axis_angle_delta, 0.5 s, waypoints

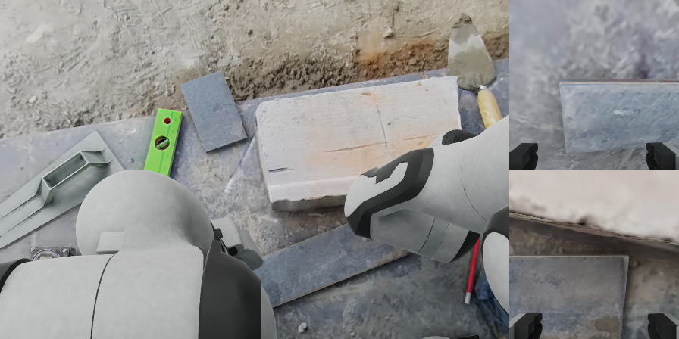R 266 -204 44, -16 10 -98, 18 -98 -13, 78. L 202 146 46, -46 -23 -86, 26 -96 12, 78. Camera 105 96 1059, 29 -5 -96, -17 -99 0

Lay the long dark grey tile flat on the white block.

right position: -0.1 0.4 -1.1; rotation: 0.34 0.05 -0.94 0.1
left position: 0.1 -0.6 -1.1; rotation: -0.11 -0.03 -0.99 0.8
